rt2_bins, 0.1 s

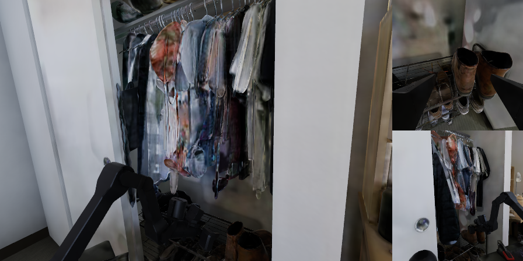R 515 -70 -34, 85 -32 -43, -34 -94 3, 86. Camera -31 -444 489, 79 59 -18, 59 -81 -6

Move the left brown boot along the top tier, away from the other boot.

0 126 126 124 128 126 127 0
